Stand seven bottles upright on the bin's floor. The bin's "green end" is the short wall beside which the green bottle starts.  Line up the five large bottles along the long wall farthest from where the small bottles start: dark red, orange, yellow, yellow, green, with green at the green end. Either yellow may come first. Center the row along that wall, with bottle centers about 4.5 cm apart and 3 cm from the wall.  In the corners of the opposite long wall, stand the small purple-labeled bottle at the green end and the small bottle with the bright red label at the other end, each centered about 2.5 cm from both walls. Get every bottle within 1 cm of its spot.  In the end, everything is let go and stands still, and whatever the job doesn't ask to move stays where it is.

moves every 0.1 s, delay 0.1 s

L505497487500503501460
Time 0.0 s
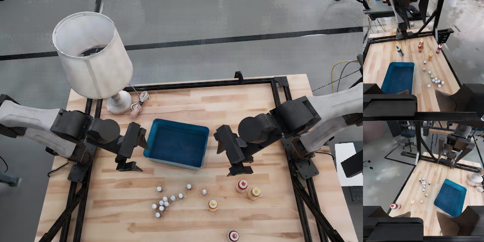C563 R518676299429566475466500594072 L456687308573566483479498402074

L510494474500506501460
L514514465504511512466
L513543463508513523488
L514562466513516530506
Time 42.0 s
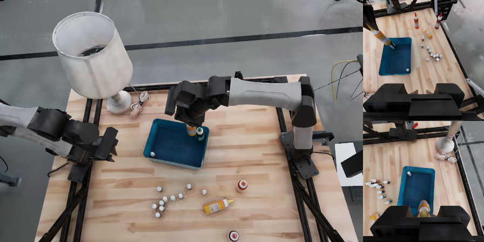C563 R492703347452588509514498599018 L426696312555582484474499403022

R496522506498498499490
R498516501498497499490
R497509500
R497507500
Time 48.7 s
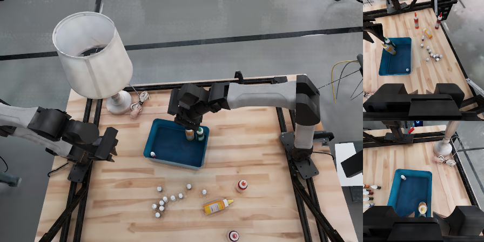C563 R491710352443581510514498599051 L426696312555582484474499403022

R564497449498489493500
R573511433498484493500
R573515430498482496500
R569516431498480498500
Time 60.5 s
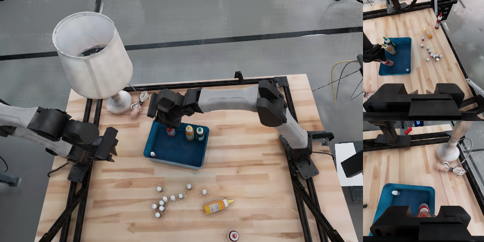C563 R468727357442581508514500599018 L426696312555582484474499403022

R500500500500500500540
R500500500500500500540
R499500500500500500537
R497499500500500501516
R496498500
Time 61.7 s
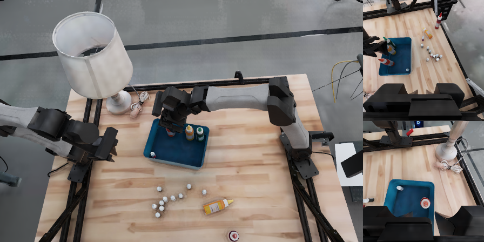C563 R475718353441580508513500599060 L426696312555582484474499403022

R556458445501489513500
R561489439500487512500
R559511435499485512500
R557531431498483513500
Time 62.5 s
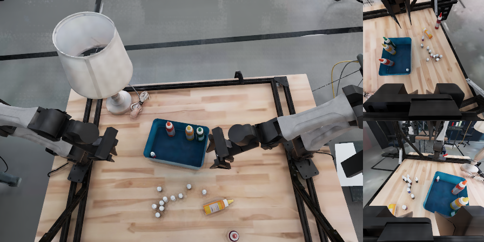C563 R510716311416550482479500598060 L426696312555582484474499403022

R552565438499486506500
R546563447500491504500
R539560458502495502500
R518542477501502502500
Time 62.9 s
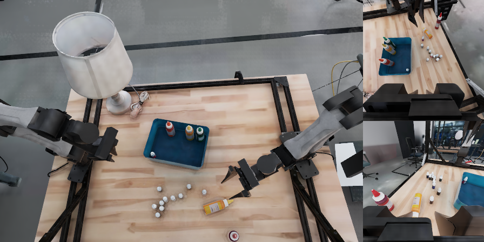C563 R525732286415534461458501591060 L426696312555582484474499403022

R499527490500507503500
R493511501499508503500
R497504503499506502500
R499499502499503502500
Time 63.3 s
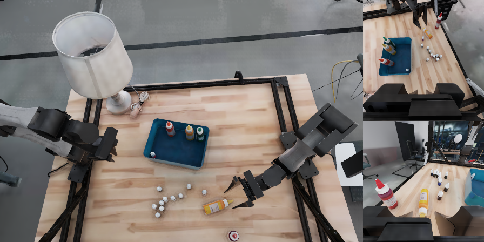C563 R526739282412529463461500592060 L426696312555582484474499403022

R501502501
R503507501
R504508501
R504507501
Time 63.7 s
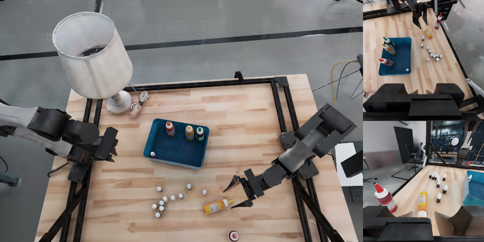C563 R525737282411526464463501593060 L426696312555582484474499403022

R503505500
R502503500
R501502500
hold
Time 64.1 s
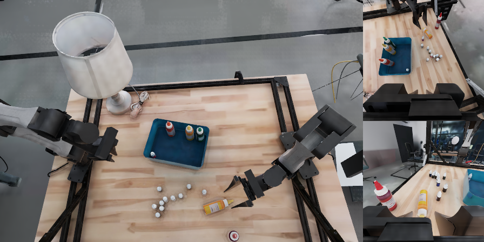C563 R526739282411528464463500593060 L426696312555582484474499403022

hold
hold
R489500492499501501500
R477501485499502502500
R470501482498503502500
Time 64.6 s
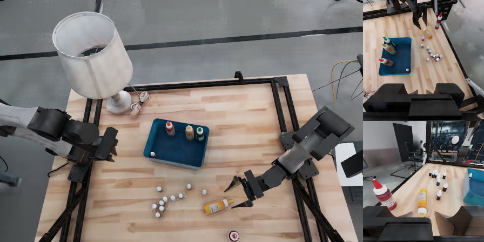C563 R525741282411529465463500593060 L426696312555582484474499403022

R466496481497503504500
R471497486497503504500
R475500490498503503500
R480499493498502502500
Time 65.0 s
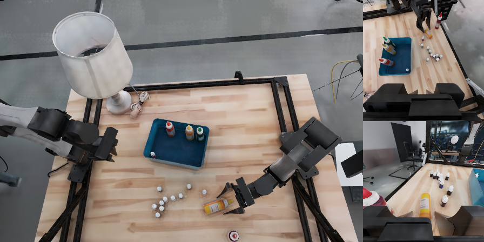C563 R518743277410528466465500594060 L426696312555582484474499403022

R482497495498501502500
R490499500499501501500
R497503505500501500500
R498502504
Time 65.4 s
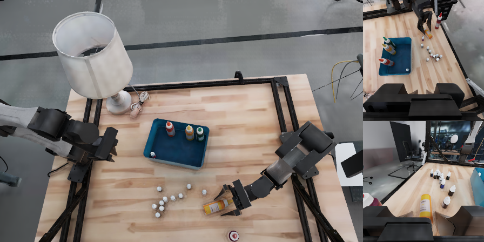C563 R516745276410528467466500594060 L426696312555582484474499403022

R498502505
R498502505
R498502504
R498501504
R497501504
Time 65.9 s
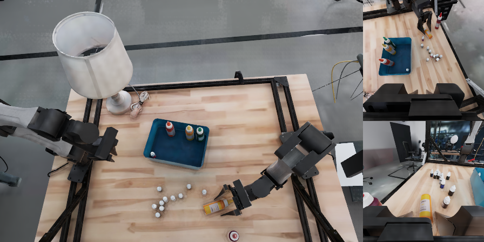C563 R516745276410528467466500594060 L426696312555582484474499403022

R498501503
R499501501
hold
hold
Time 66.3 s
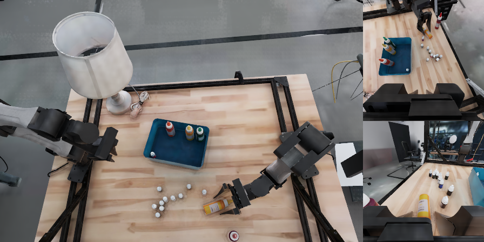C563 R515745277409528468467500594060 L426696312555582484474499403022

R500500500500499499460
R500500500500500500460
R500500499500500500460
R500499499500500500474
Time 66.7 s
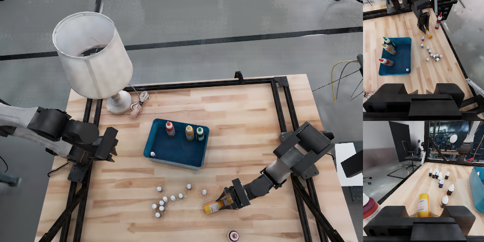C563 R515745277410529468467500594026 L426696312555582484474499403022

R500499499500500500475
R500499499500500500475
hold
R501474499498500504490
R502449499495500507490
R496421498493499507490
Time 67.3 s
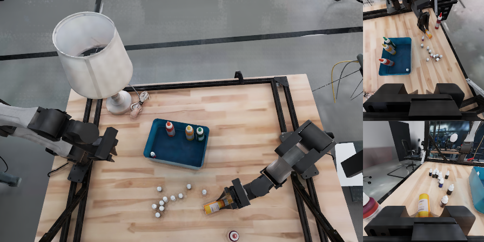C563 R516744278410530468467500594026 L426696312555582484474499403022

R488402493491499507490
R488415492495498498490
R487429492498497491490
R494457496504497482490
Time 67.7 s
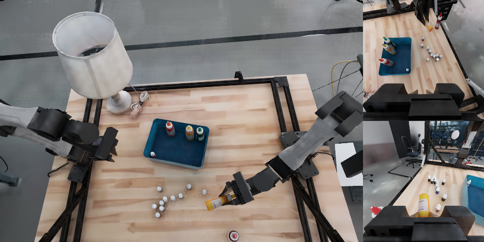C563 R518726279414539469466500594026 L426696312555582484474499403022

R498476497507496477490
R499477496506495477490
R497475495505496478490
R498476496505496479490
